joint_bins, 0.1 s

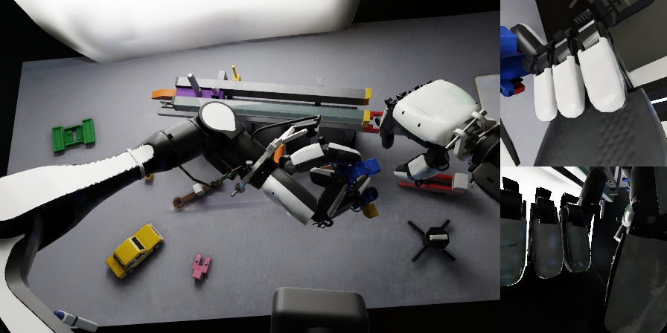R joints -13 -30 38 -22 -7 -28, 363 -118 193, -34 73 -60, -90 -43 -1, 30, tips 48 101 69, 50 46 74, 23 76 8, 36 74 -7, 49 74 -22. L joints 22 -74 70 97 -76 93, 332 -61 212, 36 -76 -54, -91 -41 -3, 20, tips 27 -102 63, 26 -55 65, 13 -81 2, 28 -79 -10, 44 -78 -23. Camera 142 22 852, 28 12 -95, 7 -99 -11

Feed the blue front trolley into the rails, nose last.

128 126 125 99 125 158 95 128 128 128 128 128 128 128 128 128 128 128 128 128 128 128 128 128 128 128 128 128 0 128 128 128 128 128 128 128 128 128 128 128 128 128 128 128
